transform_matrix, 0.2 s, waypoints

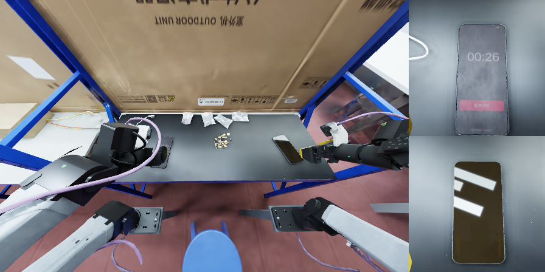R 236 -390 116, 57 18 -80, 28 -96 -1, 93. L 228 259 116, 60 -2 -80, -5 -100 -1, 92. Camera 34 52 528, 54 -1 -84, -1 -100 1
right matrix: 0.772 0.282 0.570 0.236 0.220 -0.959 0.177 -0.390 0.597 -0.012 -0.803 0.116; gripper: 0.093
left matrix: 0.798 -0.052 0.601 0.228 -0.047 -0.999 -0.024 0.259 0.601 -0.009 -0.799 0.116; gripper: 0.092

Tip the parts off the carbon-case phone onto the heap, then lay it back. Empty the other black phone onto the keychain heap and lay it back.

done
